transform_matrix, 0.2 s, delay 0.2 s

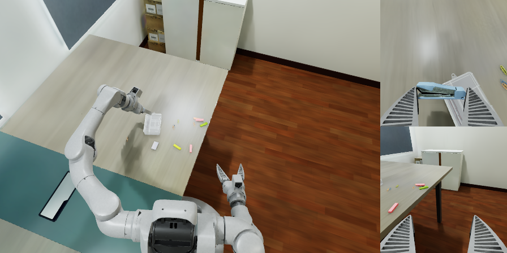R 358 -240 103, 91 6 -40, 7 -100 -1, 111. L 696 263 95, 43 -19 -88, -40 -92 0, 92. Camera -126 -36 1244, 53 1 -85, 5 -100 2
right matrix: 0.404 0.066 0.912 0.358 0.022 -0.998 0.062 -0.240 0.915 -0.005 -0.404 0.103; gripper: 0.111
left matrix: 0.809 -0.401 0.430 0.696 -0.353 -0.916 -0.190 0.263 0.470 0.002 -0.883 0.095; gripper: 0.092

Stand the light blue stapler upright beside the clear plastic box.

right matrix: 0.405 0.064 0.912 0.358 0.022 -0.998 0.061 -0.240 0.914 -0.005 -0.405 0.102; gripper: 0.112
left matrix: 0.652 -0.126 0.747 0.752 -0.083 -0.992 -0.094 0.236 0.753 -0.001 -0.658 0.077; gripper: 0.088
